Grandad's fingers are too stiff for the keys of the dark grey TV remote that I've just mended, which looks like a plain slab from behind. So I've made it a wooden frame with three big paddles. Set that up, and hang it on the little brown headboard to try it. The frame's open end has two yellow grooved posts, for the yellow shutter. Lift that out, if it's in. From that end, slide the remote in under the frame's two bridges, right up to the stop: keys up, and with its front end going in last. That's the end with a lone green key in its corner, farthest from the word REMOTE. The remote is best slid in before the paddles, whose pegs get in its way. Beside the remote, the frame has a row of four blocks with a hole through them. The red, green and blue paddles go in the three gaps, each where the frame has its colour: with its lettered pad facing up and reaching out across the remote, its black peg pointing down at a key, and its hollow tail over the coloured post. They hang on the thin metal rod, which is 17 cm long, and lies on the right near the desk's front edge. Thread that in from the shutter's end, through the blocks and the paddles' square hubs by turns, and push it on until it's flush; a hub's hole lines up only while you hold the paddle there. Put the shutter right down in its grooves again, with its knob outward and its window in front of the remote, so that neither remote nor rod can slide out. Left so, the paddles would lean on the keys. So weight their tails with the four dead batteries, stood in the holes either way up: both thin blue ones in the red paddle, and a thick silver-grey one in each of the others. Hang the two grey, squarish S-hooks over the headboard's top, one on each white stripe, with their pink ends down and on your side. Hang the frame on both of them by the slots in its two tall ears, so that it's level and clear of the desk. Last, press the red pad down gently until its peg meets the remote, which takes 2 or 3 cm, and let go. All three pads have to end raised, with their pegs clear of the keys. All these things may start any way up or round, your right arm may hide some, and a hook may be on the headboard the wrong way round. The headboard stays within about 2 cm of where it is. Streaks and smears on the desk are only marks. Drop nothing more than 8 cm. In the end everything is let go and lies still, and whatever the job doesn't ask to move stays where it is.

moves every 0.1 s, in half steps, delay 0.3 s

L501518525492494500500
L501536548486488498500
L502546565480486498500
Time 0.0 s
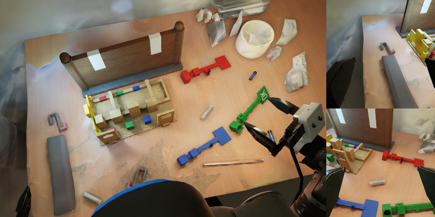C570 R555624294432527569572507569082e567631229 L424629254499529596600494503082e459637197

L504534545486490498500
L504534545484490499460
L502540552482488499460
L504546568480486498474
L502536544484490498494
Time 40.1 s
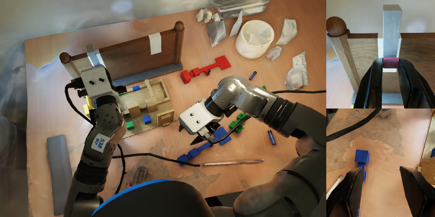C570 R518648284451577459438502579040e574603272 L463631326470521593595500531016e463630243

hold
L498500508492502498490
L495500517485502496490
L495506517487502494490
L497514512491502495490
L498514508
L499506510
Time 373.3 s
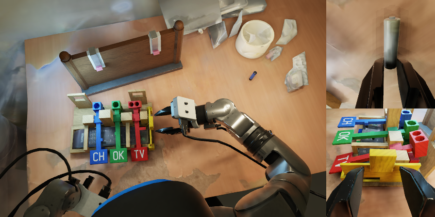C570 R500651294407536494493499600040e568624261 L453665250500600500459500409014e432605212

R498472487523490521500 L521440550514494473490
R498476487521492521500 L521442552513494475490
R498474487523490521490 L525442553515494471490
R497474482525490522490 L527438558516492467490
R498478485522490519494 L523444550515494471490
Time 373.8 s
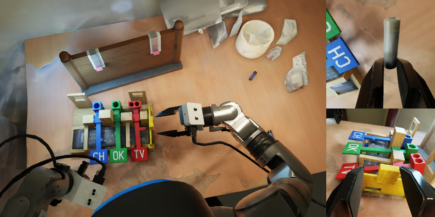C570 R499645291403522490486481597040e569626258 L457653259517598508464514408014e432602213

R497474482523490521500 L525442553517492469490
R495472480526488524500 L530438556518492466490
R494466476531484530500 L537438560522490458490
R496466476533482530500 L538444557523490457490
R496466476531484530500 L538454550525490457490
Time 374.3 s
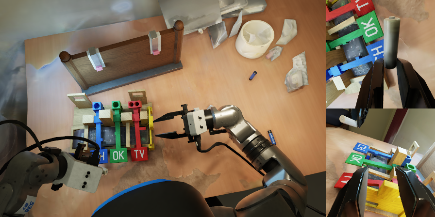C570 R498640287402509484482463591030e566628257 L463644269538591517473529408014e432603216

R496464476531484532500 L539462544525490457490
R498476485519490522500 L542472537525490457490
R502486494509496511500 L543476533525492457490
R502494499 L540482528524492461490
R501494498 L533482524522492467490
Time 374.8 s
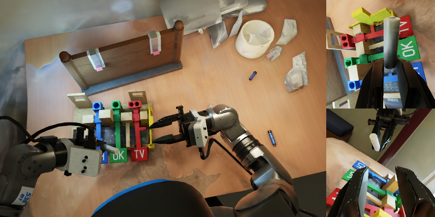C570 R496633282404494471480440578030e562631258 L472639278561572532492547412014e433608218

R501496498 L526482520520494473490
L514482516515496483490
L510484515514496487490
L508484515512496487490
L511486513512496487490
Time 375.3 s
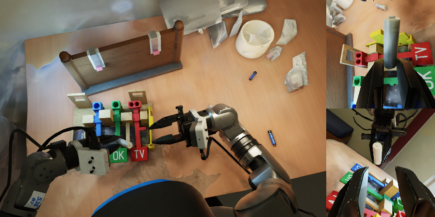C570 R496633281405494471480439577030e561631258 L479639281574553542507555417014e435614217

L509486513512496489490
L507486512511498491490
L507486510509498490490
L507486510510498488490
L506486510509498490490
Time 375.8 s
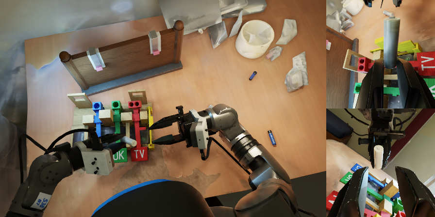C570 R497633281405494471481439577030e561631258 L482640282577545546514558420014e436617217

L502486509507498496490
L498486506507498498490
L498486506
L498486506
L498484506
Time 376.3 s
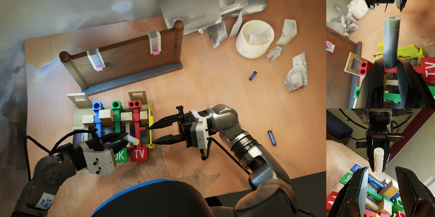C570 R497633281405493471481439577030e561631258 L484640283578540548518560422014e437619217

L498484506
L498484506
L498484506
L498484506
L498486506
L499488504
L499492502
L499494502
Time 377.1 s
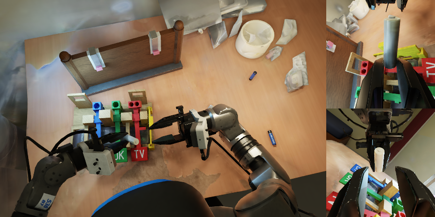C570 R497633281405493471481439577030e561631258 L483639284578539549518561423014e437619217

L499494502
L499494502
L499496502
L499496502
L499496502e495490503
L499496502e495490503
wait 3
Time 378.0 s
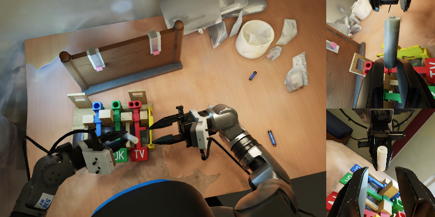C570 R497633281405493471481439577030e561631258 L483638284578538550518563424014e437618217

hold
hold
hold
R485496496
R471494492
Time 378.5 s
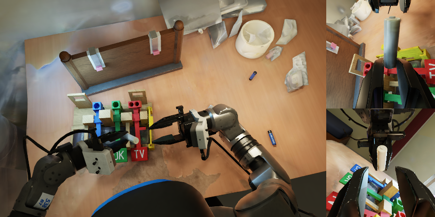C570 R497633281405493471481439577030e561631258 L484638284578538549518562423014e436618217

R466494488501498498500
R470496489
R474498490
R479500492
R483500493
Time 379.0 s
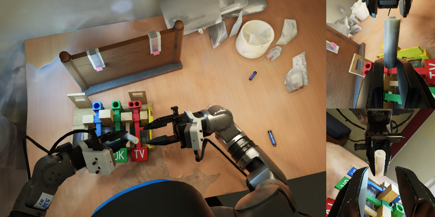C570 R493632281404492472482439578030e560632258 L483638284578538549519562423014e436617217

R484500491
R484498491
R488500492
R489500495
R487498494
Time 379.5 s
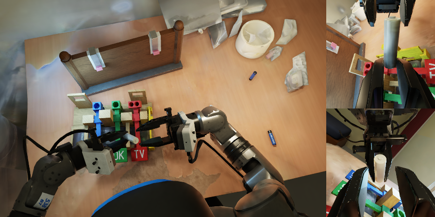C570 R489631280404492472482440578030e558632258 L483638284578538549519562423014e436617217

R485498494
R488500492
R490500493
R493500494
R495500495500496500470
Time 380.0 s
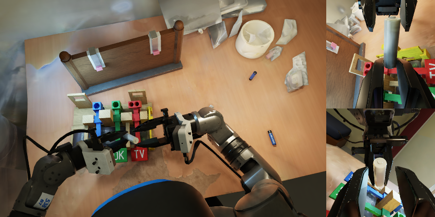C570 R487631279404493472482440578030e557633258 L483638284578538549519562423014e436617217

R495500495500496500469
R497498497500496500484
R497498497500498500487
R497498497500498500487
R497498497500498500487
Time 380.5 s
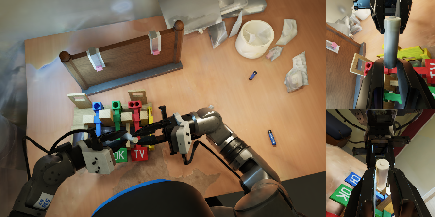C570 R487631279404493471481440577013e557633258 L483638284578538550519562424014e436617217

R497498497
R497498497
R497498497
R497498497
R497498497
R497498497
R497498497
R497498497
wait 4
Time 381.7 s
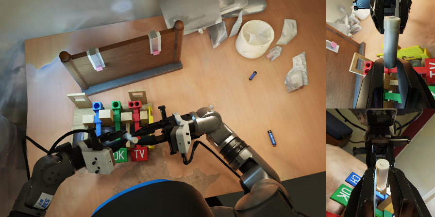C570 R487631279405493471481440578013e557633258 L483638284578538550519562423014e436617217

hold
R499498498502500501514
R501498498502500501507
R500498500
R503504505 L495500503
R503506505 L495500503
R505506504 L495500503
R505506504 L495500503
R503506503 L495500503
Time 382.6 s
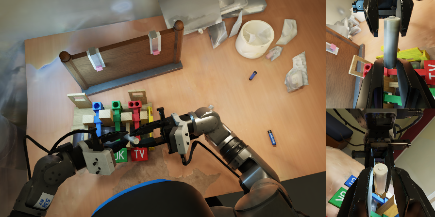C570 R486630278405492470480439577020e557633258 L484638284579538549518562423014e436618217

R501506502 L495500503
R499506502 L496500501
R500506500 L498500501
R502506501
R501506502
R503508503
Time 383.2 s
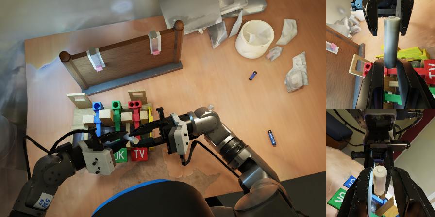C570 R485630278405492470481439577020e557633258 L484638284578538549518562423014e436617217

R503508503
R503508503499502498480
R503508503499502498480
R505506505498502499487
R505506505498502499487
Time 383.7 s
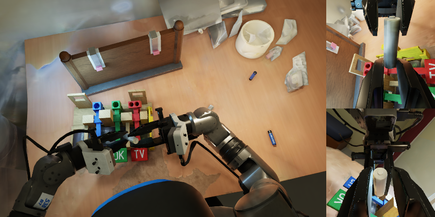C570 R485630277405493469480439577014e556633258 L483638284578537550519562424014e436617217

R505506505498502499487
R505504505
R505504505
R505504505
R505504505
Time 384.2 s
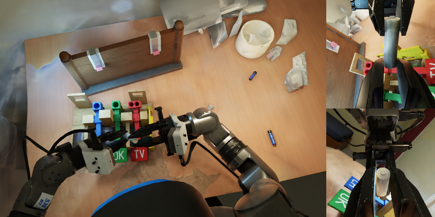C570 R485630277405492469480439577013e556633258 L483638284578538550519562424014e436617217

R505504505
R505504505
R505504505
R503504505
R503504505
R503504505
R503504505
R503504505
R503504505
R503504505 L500500500500500500514
R503504505 L500500500500500500513
R501502502 L499500502500500500509
R498498493 L497500503
